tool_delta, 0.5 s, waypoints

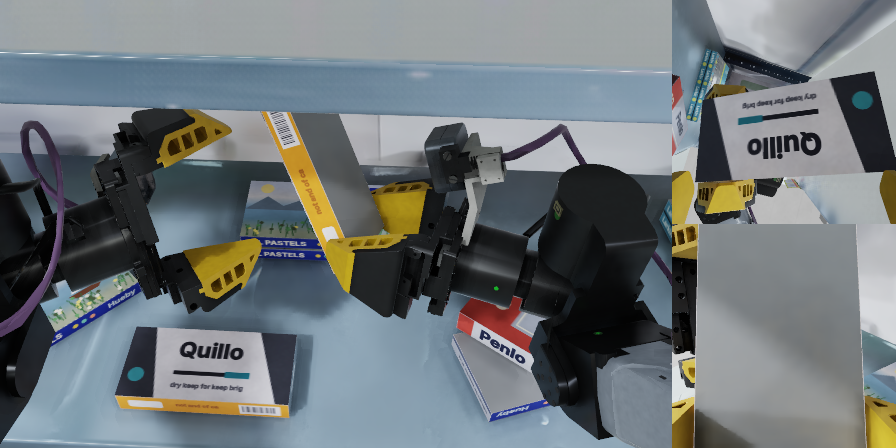R 17 405 392, -94 -2 35, 33 27 90, 72. L -81 365 390, 88 -2 47, -17 -94 28, 92. Camera 558, 0 72 70, 100 0 0

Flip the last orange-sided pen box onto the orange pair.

R527491495499510487459 L498503502501499499501
